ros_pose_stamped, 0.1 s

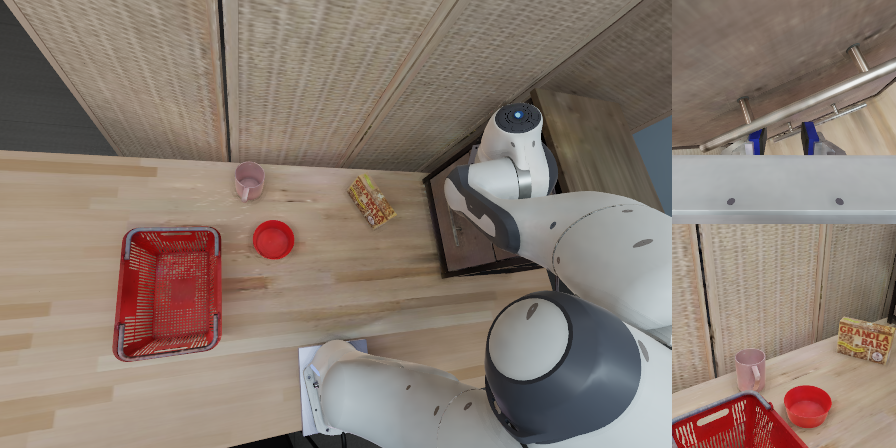R 440 -368 314, 0 -57 -82, -91 34 -24, 35. Camera 150 251 868, 28 -31 -91, -9 -95 30
pose: {position: {x: 0.4397, y: -0.3679, z: 0.3143}, orientation: {x: 0.517, y: -0.802, z: 0.252, w: 0.160}}
gripper: {position: 0.0354}

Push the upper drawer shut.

pose: {position: {x: 0.4397, y: -0.3693, z: 0.3145}, orientation: {x: 0.516, y: -0.802, z: 0.253, w: 0.160}}
gripper: {position: 0.0356}
